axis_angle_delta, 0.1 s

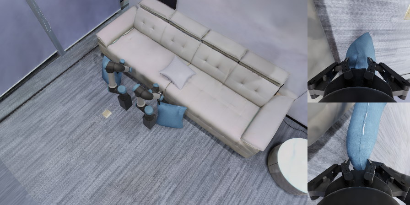R 249 -233 334, -27 -48 -84, -72 -48 50, 60. L 269 611 315, -20 25 -95, -98 1 21, 59. Camera -813 -1030 2933, 35 30 -89, 64 -76 0

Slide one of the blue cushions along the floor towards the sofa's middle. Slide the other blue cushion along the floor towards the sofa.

right position: 0.2 1.7 -0.1; rotation: 0.08 0.17 -0.98 0.4; gripper: 2.3
left position: -0.2 -1.1 -0.2; rotation: -0.57 0.65 0.51 0.7; gripper: 2.2
